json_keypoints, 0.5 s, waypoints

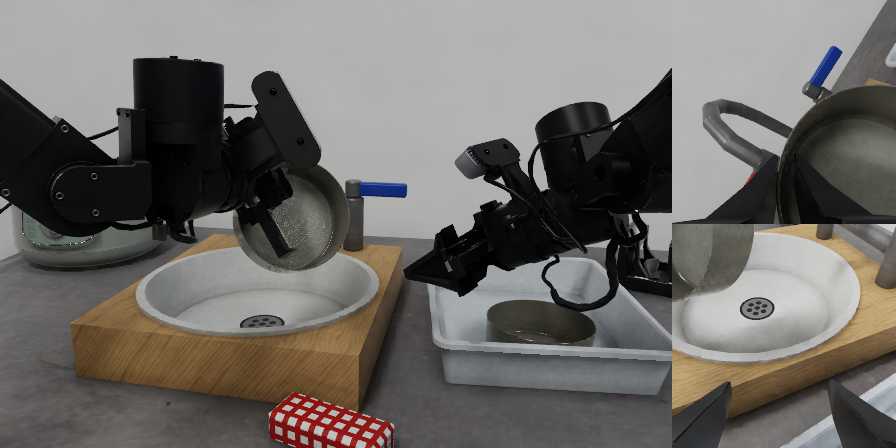R 347 -72 120, 40 79 -46, 89 -45 1, 58. L 337 87 218, 99 -14 -8, -14 -51 -85, 9. Camera -215 -75 311, 95 17 -26, 18 -98 0
{"right": {"points": [299.1, -167.0, 175.4, 312.7, -54.8, 119.3, 381.9, -89.7, 119.9]}, "left": {"points": [218.9, 104.2, 228.3, 335.2, 79.8, 206.2, 339.4, 94.7, 230.7]}}

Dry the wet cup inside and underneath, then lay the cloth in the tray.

{"right": {"points": [181.3, -147.1, 153.2, 177.5, -44.5, 79.8, 250.9, -71.8, 79.7]}, "left": {"points": [225.4, 85.6, 225.6, 339.0, 51.1, 205.5, 344.0, 69.0, 212.9]}}
